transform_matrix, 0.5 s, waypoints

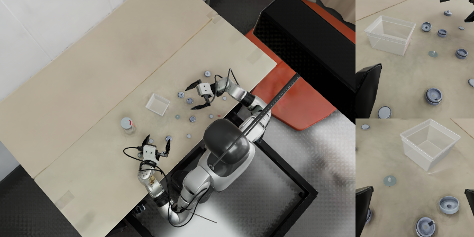R 286 -104 90, 42 79 -44, 90 -44 8, 85. L 238 124 107, 51 -82 -25, -82 -55 14, 86. Camera -24 255 1392, 21 -19 -96, -67 -74 0
right matrix: 0.131 0.896 0.424 0.286 0.427 -0.437 0.792 -0.104 0.895 0.078 -0.440 0.090; gripper: 0.085
left matrix: 0.252 -0.821 0.511 0.238 -0.133 -0.553 -0.823 0.124 0.959 0.140 -0.248 0.107; gripper: 0.086

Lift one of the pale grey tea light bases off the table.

right matrix: 0.121 0.958 0.261 0.253 0.489 -0.286 0.824 -0.097 0.864 0.028 -0.503 0.069; gripper: 0.042
